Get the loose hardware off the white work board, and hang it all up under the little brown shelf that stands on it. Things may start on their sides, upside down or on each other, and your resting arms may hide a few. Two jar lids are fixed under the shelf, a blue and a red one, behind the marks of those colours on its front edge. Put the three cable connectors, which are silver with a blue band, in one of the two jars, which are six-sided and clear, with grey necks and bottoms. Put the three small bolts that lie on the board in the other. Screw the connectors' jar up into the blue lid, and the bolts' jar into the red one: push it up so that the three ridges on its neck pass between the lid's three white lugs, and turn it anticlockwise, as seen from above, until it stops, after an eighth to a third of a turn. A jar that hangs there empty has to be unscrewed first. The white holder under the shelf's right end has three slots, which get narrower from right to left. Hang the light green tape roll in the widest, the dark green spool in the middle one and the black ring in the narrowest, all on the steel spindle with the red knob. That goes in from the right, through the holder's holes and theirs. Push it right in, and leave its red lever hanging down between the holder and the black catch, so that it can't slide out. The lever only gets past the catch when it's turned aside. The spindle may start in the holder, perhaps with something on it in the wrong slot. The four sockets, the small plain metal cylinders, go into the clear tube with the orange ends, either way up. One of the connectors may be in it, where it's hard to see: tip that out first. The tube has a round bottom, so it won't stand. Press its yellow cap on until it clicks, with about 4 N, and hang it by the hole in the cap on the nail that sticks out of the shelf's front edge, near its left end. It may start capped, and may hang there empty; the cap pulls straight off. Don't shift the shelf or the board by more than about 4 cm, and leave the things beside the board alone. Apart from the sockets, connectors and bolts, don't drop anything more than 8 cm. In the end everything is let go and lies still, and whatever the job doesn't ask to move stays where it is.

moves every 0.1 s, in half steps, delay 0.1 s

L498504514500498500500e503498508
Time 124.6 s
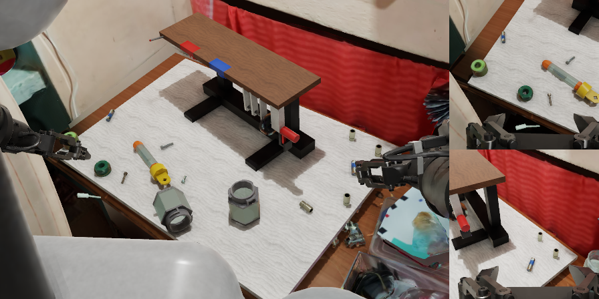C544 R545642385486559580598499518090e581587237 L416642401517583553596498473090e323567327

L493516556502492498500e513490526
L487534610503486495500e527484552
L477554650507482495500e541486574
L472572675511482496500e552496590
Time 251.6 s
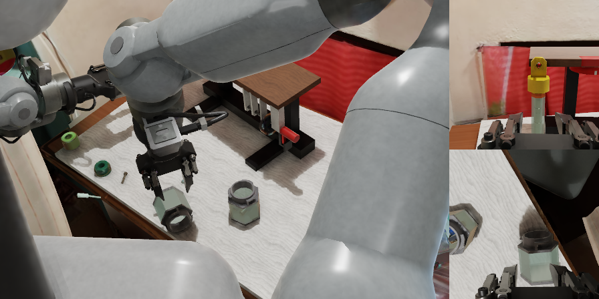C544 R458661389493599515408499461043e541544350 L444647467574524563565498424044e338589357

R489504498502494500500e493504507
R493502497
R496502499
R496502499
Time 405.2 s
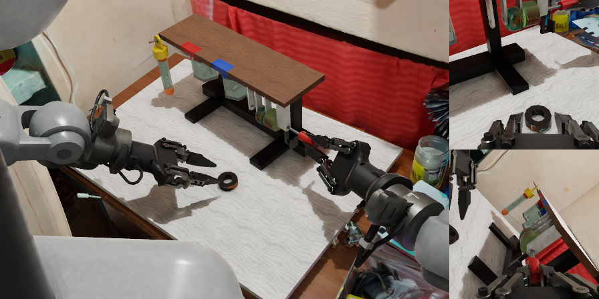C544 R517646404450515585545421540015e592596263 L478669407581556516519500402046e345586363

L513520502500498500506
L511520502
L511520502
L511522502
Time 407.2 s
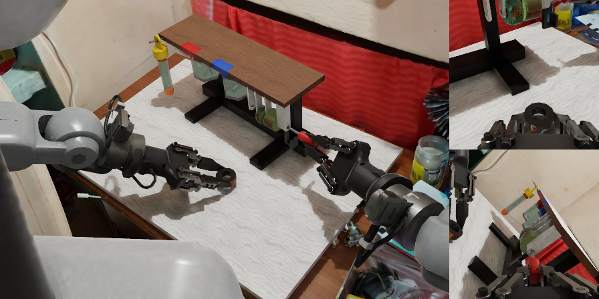C544 R517646404450515585545421540015e592596263 L482672408581556516520500402039e349588367

hold
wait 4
L501502496496500499500e500502500
L504502489489498496500e500504502
L509504482481496493500e502508502
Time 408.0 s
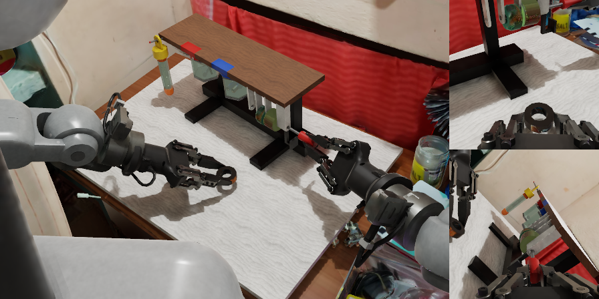C544 R517646404450515585545421540015e592596263 L483671407582555514520496402039e349588366

L514504473474496490500e505512503
L517500471467494485500e505514503
L521492470460492482500e505518503
L525488469454492480500e507520505
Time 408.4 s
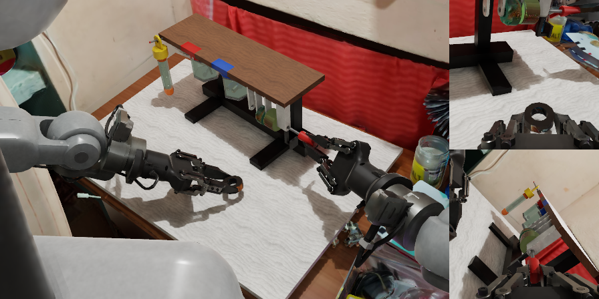C544 R517646404450515585545421540015e592596263 L487670400587549505522470407039e350591367

L528478475451490474500e507522505
L528468485451486472500e507524503
L526464496450484470500e507526503
L526456508452482468500e507526503
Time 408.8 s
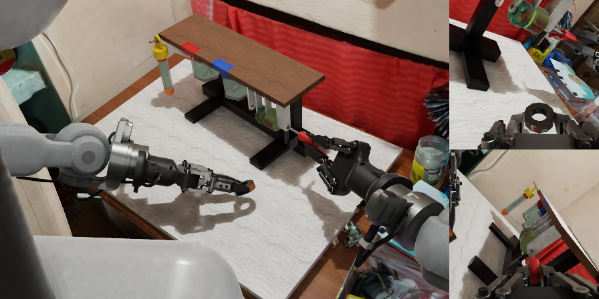C544 R517646404450515585545421540015e592596263 L493663395596530498519433428039e351596368

L519454525454480467500e507526503
L512450536455480465500e506526501
L504454548458478467500e506526501
L498462557462476468500e506524501
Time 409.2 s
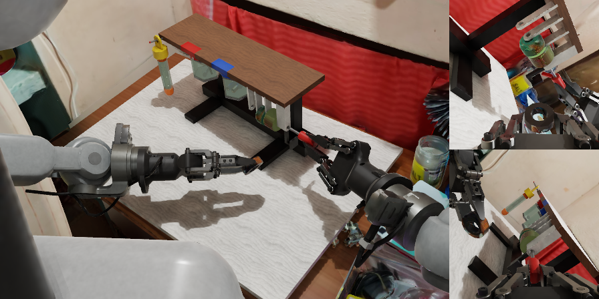C544 R517646404450515585545421540015e592596263 L495652402600505507508409459039e352601368

L490466561468478469500e506524501
L486476559471480475500e506522499
L482482558476480478500e504518499
L484484547482482481500e504514499
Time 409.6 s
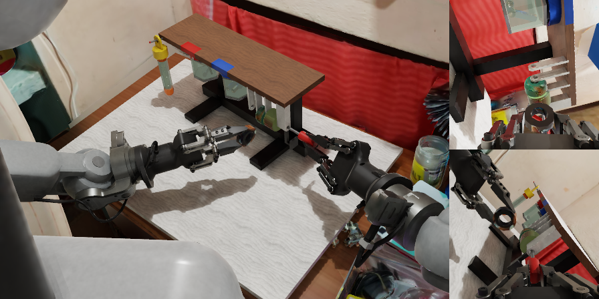C544 R517646404450515585545421540015e592596263 L493646414597488523493402480039e353605368

L486494537488488488500e504510499
L492498522493494493500e502506500
L496498511e500502500
hold
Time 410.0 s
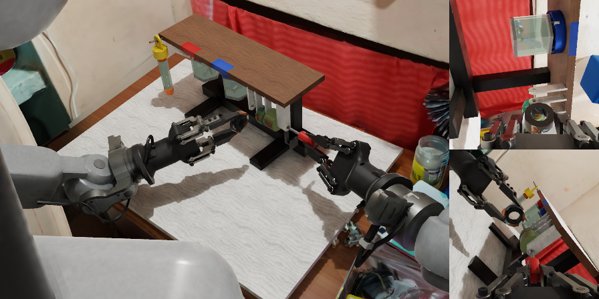C544 R517646404450515585545421540015e592596263 L491645419594484530488402485039e354607368

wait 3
L505498503
L507500507
L510500508
L508502509
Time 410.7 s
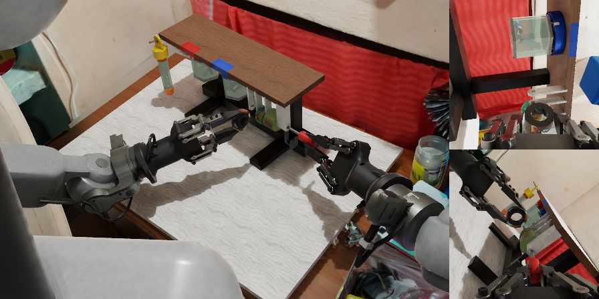C544 R517646404450515585545421540015e592596263 L492644420594483530487402485039e355607369

L507500507
L507502507e512490510
L507502505e512490510
L505502503
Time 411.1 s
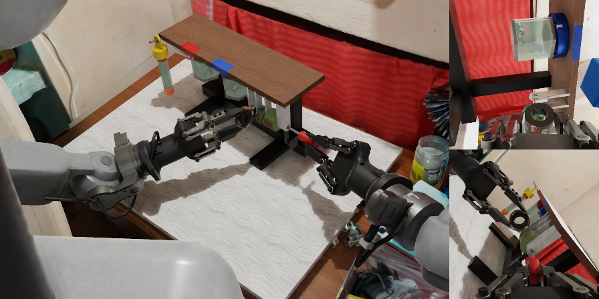C544 R517646404450515585545421540015e592596263 L494645421594483530487402485039e357607370

L503500504
L503500504
L503500504
L502500502
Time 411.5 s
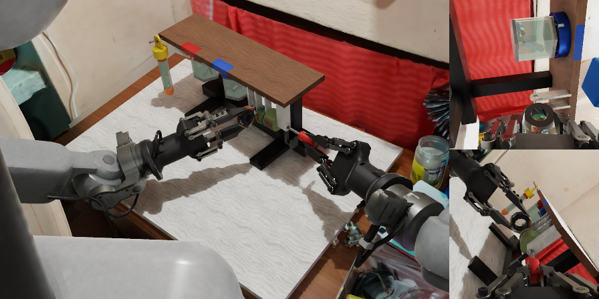C544 R517646404450515585545421540015e592596263 L494645422594483530487402485039e358606370

hold
L502500500
L504500501500504500500
L505500503500510500500
L503498508500516502500
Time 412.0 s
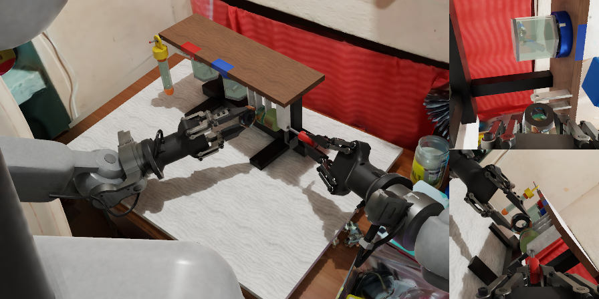C544 R517646404450515585545421540015e592596263 L495645422595483527487402486039e359606371

L504498510500518502500
L503500508502512502500
L501504506502510502500
L501502506500512500500
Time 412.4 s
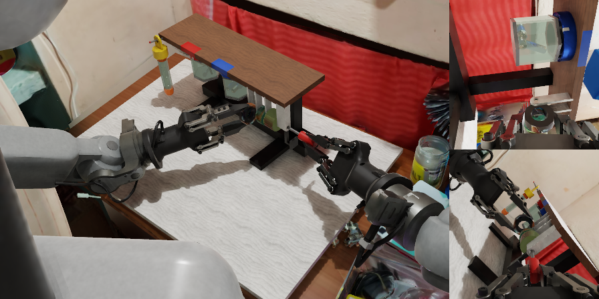C544 R517646404450515585545421540015e592596263 L495644423597484517486402488039e362605373

L501502506500508500500
L501502504
hold
hold
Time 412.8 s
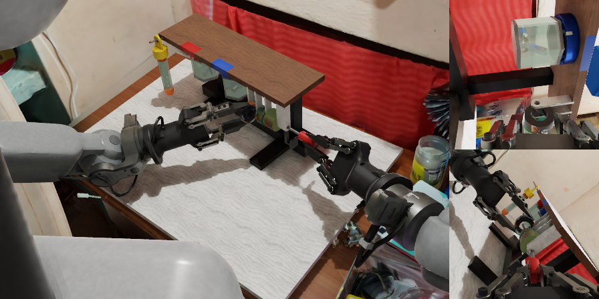C544 R517646404450515585545421540015e592596263 L496645424598483514485402488039e364605374

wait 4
L503500504
L505500507
L507498507
L508498509
L508498509
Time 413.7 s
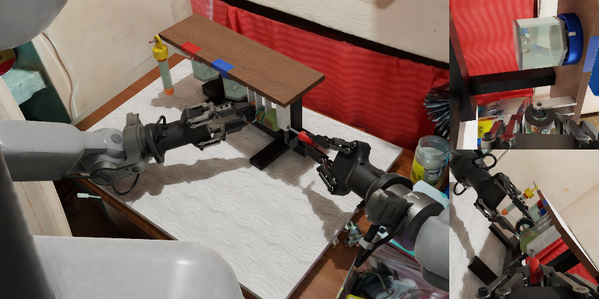C544 R517646404450515585545421540015e592596263 L497645425598484513485402488039e365606375

L508498511
L503498508
hold
hold
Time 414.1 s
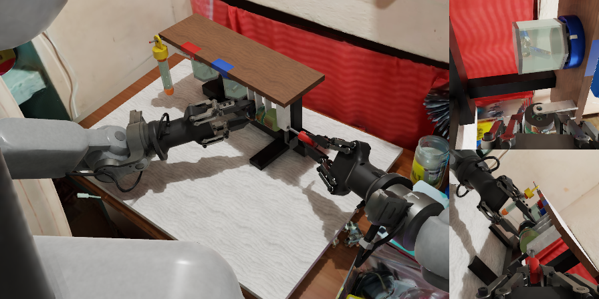C544 R517646404450515585545421540015e592596263 L498644426598484513485402488039e367606375

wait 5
R497500505
R492500510
R488500512
R488500512
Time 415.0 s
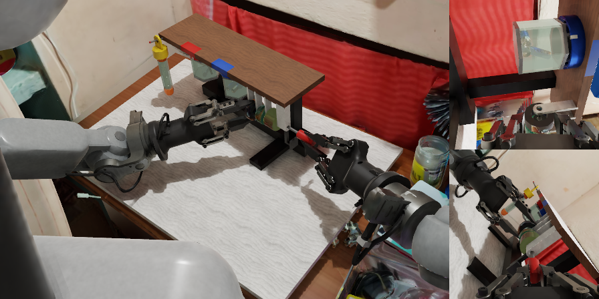C544 R516646405450515586546421540015e592596265 L498644426598484513485402488039e367606375

R488500512
R488502512
R490502510
R490500510
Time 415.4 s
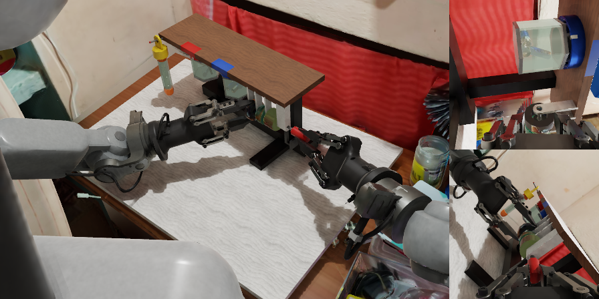C544 R514646407450515586546421540015e593594271 L498644426598484513485402488039e366606375

R493500507
R493502507
R492502510
R491502508
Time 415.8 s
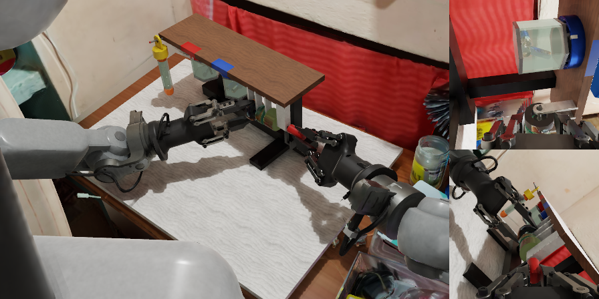C544 R512646409450515585546421540015e594593274 L498644426598484513485402488039e366606375

R497502505
hold
hold
hold
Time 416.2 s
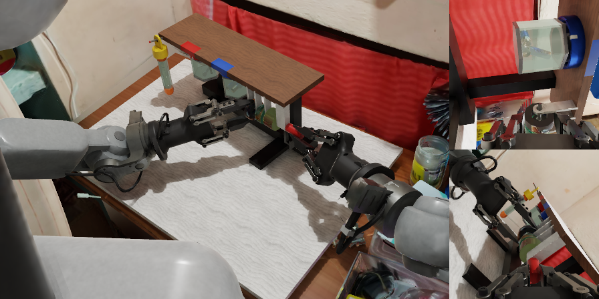C544 R512646409450514586546421540015e594592275 L498644426598484513485402488039e366606375

hold
hold
hold
hold
L500500500500498500515
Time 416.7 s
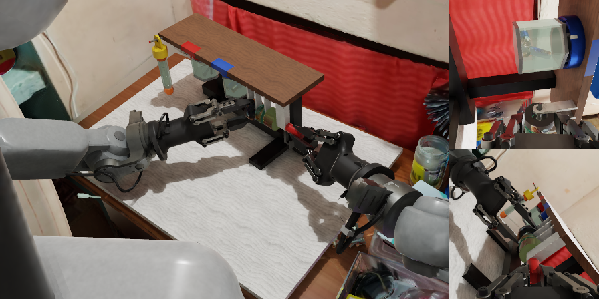C544 R512646409450514586546421540015e594592275 L498644426598484513485402488039e366606375

L500500498500498500515
L500498498500500500511
L501498496
L496498490
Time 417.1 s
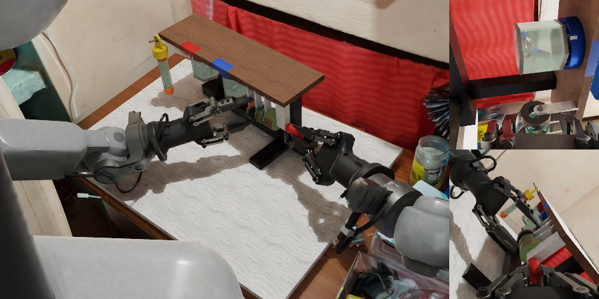C544 R512646409450514586546421540015e594592275 L498645426598484515485402488053e365606375

L492498487
L491500483
L495502481
L498504476
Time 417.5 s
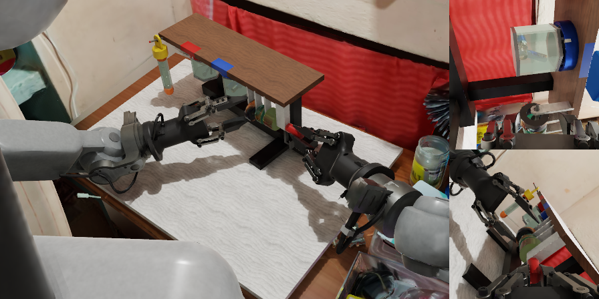C544 R512646409450514586546421540015e594592275 L495644426597484516485402488053e364605374

L498504478
L498502478
L498502478
L501504482
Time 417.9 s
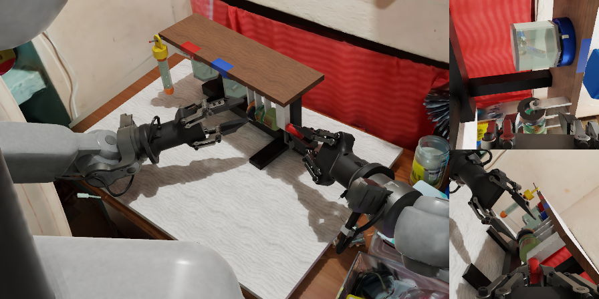C544 R512646409450514586546421540015e594592275 L493644424597483516485402488053e362605373

L504504485
L505504485
L505504485
L505504485
L506504487
L506504487
L504502489
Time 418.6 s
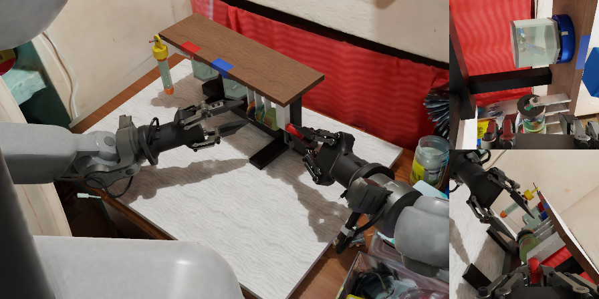C544 R512646409450514586546421540015e594592275 L493644424597484515485402488053e360604372

L504502489
L505502491
L503502491
L503502491
L505502491
L505502491
L503502491
L503502491
L505502491
L486496476e480492491
L452482447e440480470
L445478439e430476461
L476486457e464488480
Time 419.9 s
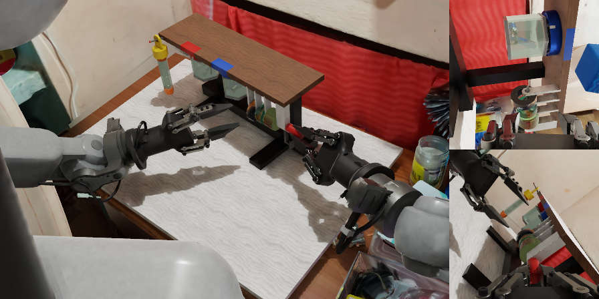C544 R512646409450514586546421540015e594592275 L485641418597484516486402487053e355603370

L504494477
L506500489
L505500491
L505500491
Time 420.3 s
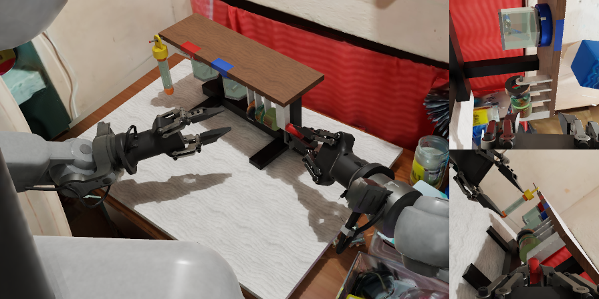C544 R512646409450514586546421540015e594592275 L485641416598484515486402488053e352601367

L503500495
hold
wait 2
R498500500500500498515
R498500500500500498515
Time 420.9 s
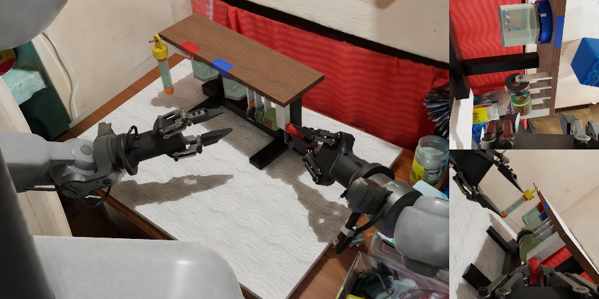C544 R512646409451515586546421540016e594592275 L486641415598484514485402488053e352601368

R498500500500500500512
hold
hold
hold
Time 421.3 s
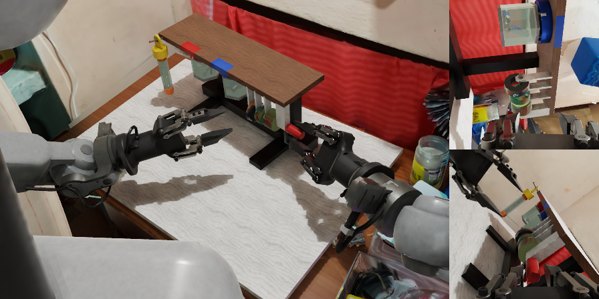C544 R512646409451515586546420540028e594593274 L486641415598484514485402488053e352601368

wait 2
R507498484
R515496471
R522490472
R521488480
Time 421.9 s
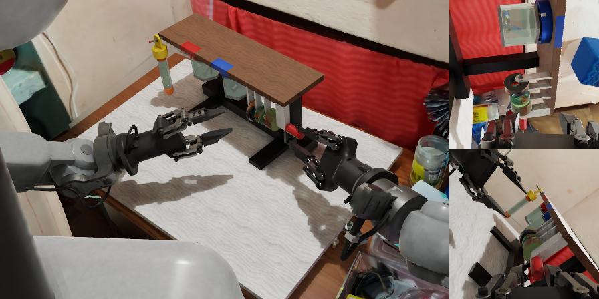C544 R513646405450515585545421541028e593595268 L486641415598484514485402488053e352601368

R517490483
R514492485
R510496488
R508496488
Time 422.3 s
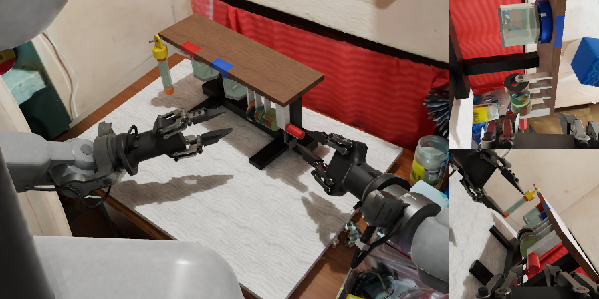C544 R516645402450515585546421540028e591597261 L486641415598484514485402488053e352601368

R508496488
R510496488
R508498490
R506498497
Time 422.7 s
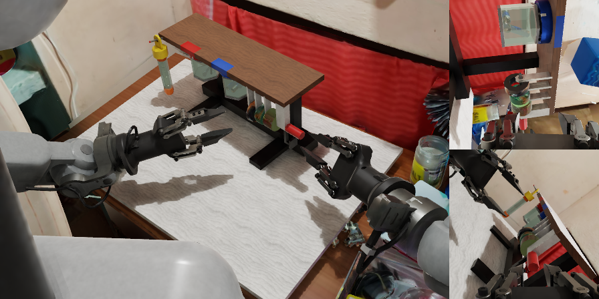C544 R517645400450515586546421540028e590598257 L486641415598484514485402488053e352601368

hold
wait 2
R502500500501500496500e497504496
R504504501510500486500e497514494
R505506505519500479500e495528493
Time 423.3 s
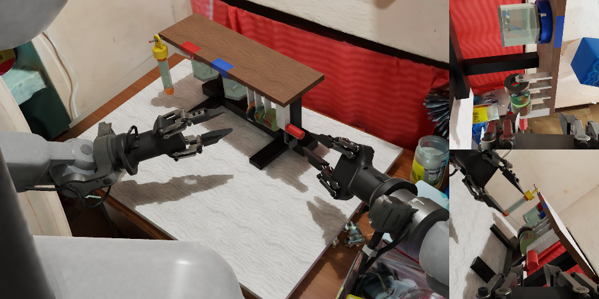C544 R517645400451515586543419539028e589600256 L486641415598484514485402488053e352601368

R503506508522502476500e493534495
R499500508523502480500e493534497
R495498505516500487500e496524499
R501500504505500495500e498512498
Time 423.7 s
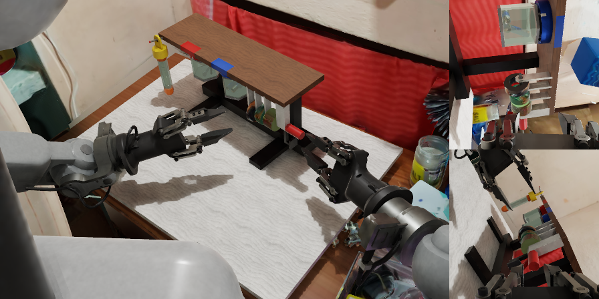C544 R517646401452510587529408526028e588605256 L486641415598484514485402488053e352601368

R504498501
R504500501
R504500501
hold
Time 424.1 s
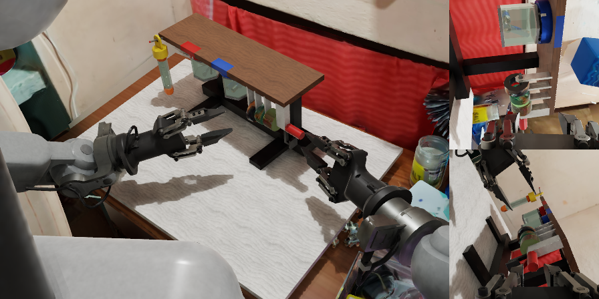C544 R517645401452509587528407525028e588606257 L486641415598484514485402488053e352601368

hold
R497502509
R493504517
R488502522
R488502522
R487502520
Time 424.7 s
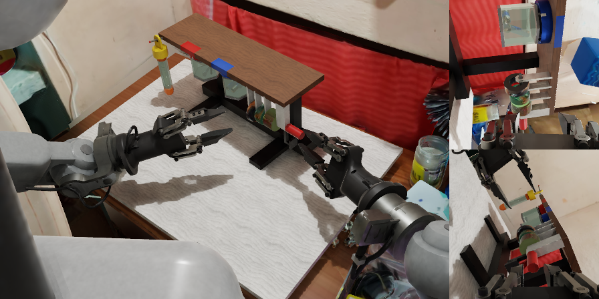C544 R515646405453509588529408525028e591602263 L486641415598484514485402488053e352601368

R489504516
R488504514
R490504512
R490506512
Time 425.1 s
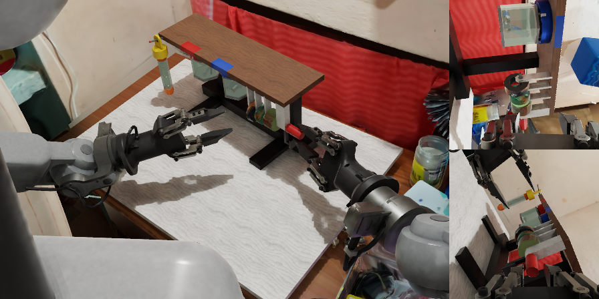C544 R514646408453508588529408525028e593594274 L486641415598484514485402488053e352601368

R492506512
R491510508
R494508503
R498504500
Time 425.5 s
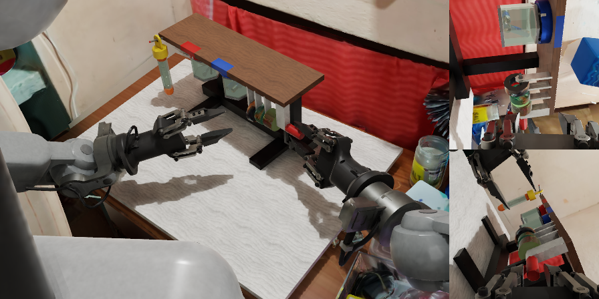C544 R512646409452509587528408525028e594586283 L486641415598484514485402488053e352601368

R500500500500502500492
R500500502500502500492
R498500500500500500484
R498500500502498500486
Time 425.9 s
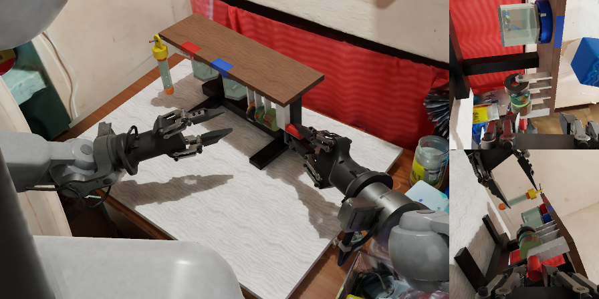C544 R512647409453509588529408525018e594586284 L486641415598484514485402488053e352601368

R500500500502500500489
R500500500500500498492
R500500500500500498494
R500500500500500500494
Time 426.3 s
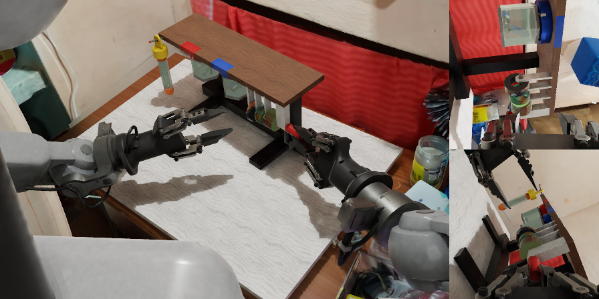C544 R512646410453509588528407525016e594585285 L486641415598484514485402488053e352601368

hold
hold
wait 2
R500500500498500502490
R500500500497500505490
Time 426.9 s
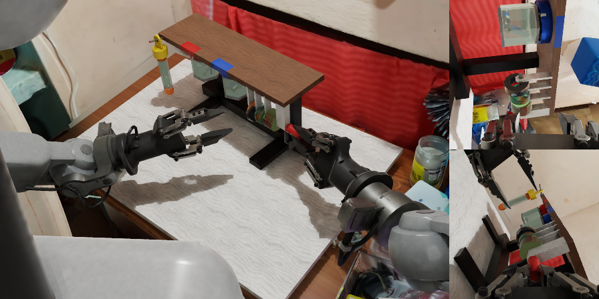C544 R512646410453509588529408525016e594586284 L486641415598484514485402488053e352601368

R500500500492500510490
R500500500488500512490
R500500500483500517490
R500500500481500520490
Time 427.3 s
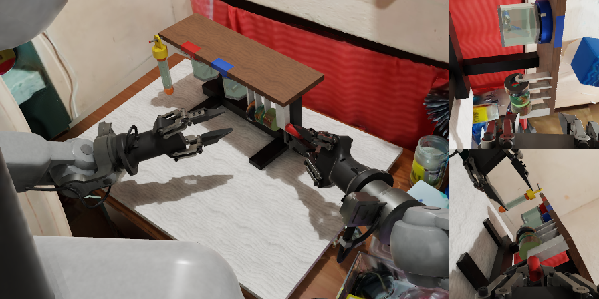C544 R512646410452512587538413533016e594589279 L486641415598484514485402488053e352601368

R500500500479500522490
R500500498478500524490
R502500498480500524490
R502500498481500521490
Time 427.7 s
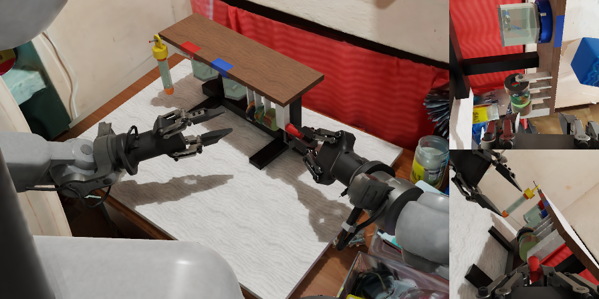C544 R512647409449517584551427546016e593596272 L486641415598484514485402488053e352601368

R500500500483500519490
R500500500487500517490
R500500500492500510490
R500500500493500505490
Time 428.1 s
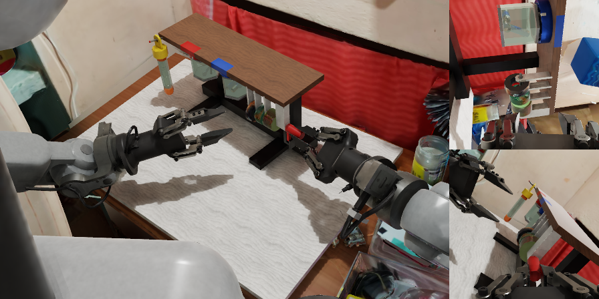C544 R512647409447520583559438552016e593598270 L486641415598484514485402488053e352601368

hold
hold
hold
hold
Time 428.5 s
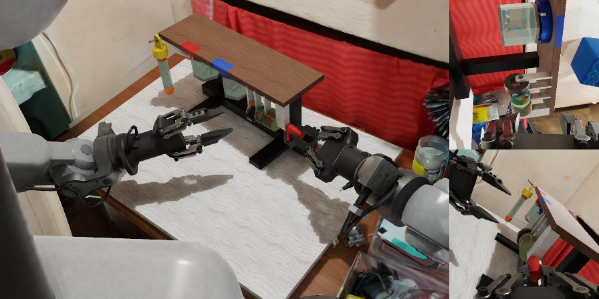C544 R512647409447520582559440553016e593599270 L486641415598484514485402488053e352601368

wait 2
R500500500500500500515
R500500500500500500515
R500500500500500500512
hold
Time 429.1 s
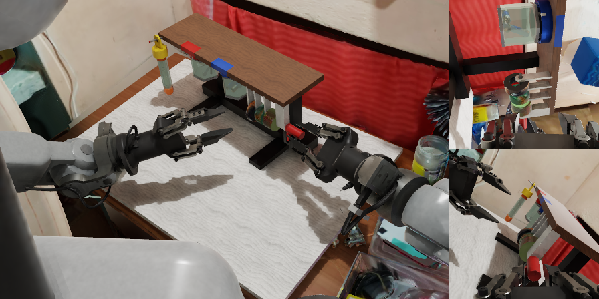C544 R512647409447521582559440554028e593600269 L486641415598484514485402488053e352601368

hold
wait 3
R509496484
R518492473
R526486475503504504500
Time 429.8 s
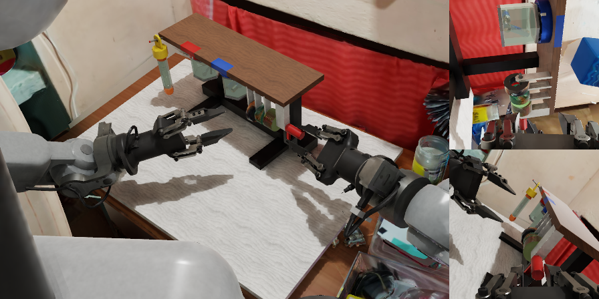C544 R513646406446522581558440555029e591604264 L486641415598484514485402488053e352601368

R523490480
R515496483
R512496486
R510496486
